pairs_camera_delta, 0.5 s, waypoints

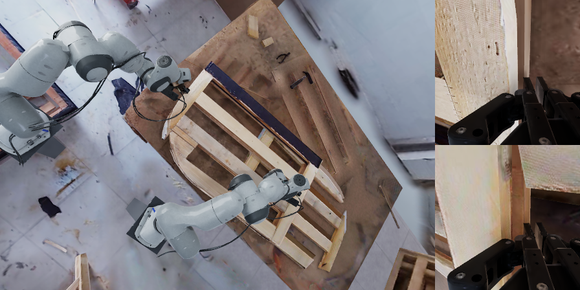R 475 305 1649, 11 35 93, -83 -49 28, 9. L -202 -314 1466, 12 19 97, -81 -55 20, 10. Camera 1405, 43 -11 -90

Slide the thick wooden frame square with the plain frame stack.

R: position x=+14 y=+11 z=+5 rotation rx=-0.2 ry=+0.8 rz=-0.2 grip=-1 | L: position x=+15 y=+10 z=+1 rotation rx=-0.4 ry=+0.7 rz=-0.1 grip=-1
